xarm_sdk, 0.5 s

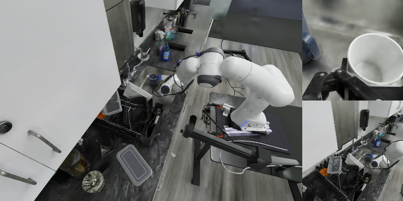R 564 -357 64, 1 -80 -61, -99 -8 8, 79. Camera 479 675 1067, 15 -62 -77, -97 -24 0
arm.set_servo_cartesian([563.6, -356.6, 64.3, 172.7, -52.3, -79.8])
arm.set_gripper_position(775)

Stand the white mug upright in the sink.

arm.set_servo_cartesian([571.7, -359.9, 61.4, 174.1, -53.7, -80.4])
arm.set_gripper_position(378)
